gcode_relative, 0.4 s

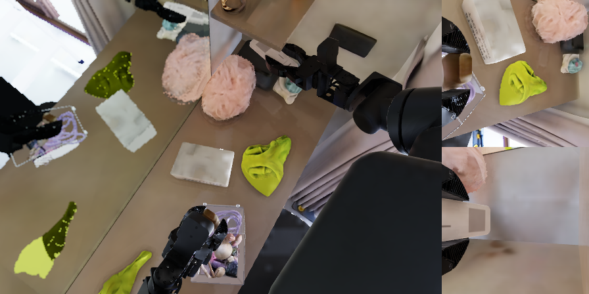R 330 -527 139, 92 -25 -29, -26 -97 0, 51. L 236 -15 168, 0 -68 -74, -100 4 -3, 46. Camera 174 42 909, 17 -28 -94, -86 -52 0

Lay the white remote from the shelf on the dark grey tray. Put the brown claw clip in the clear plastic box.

T1 G91 G1 X29.3 Y-13.9 Z-63.1 A0.5 B1.4 C-0.1 S25.1
T2 G91 G1 X-37.8 Y40.9 Z-3.3 A1.7 B-0.1 C-6.7 S15.4
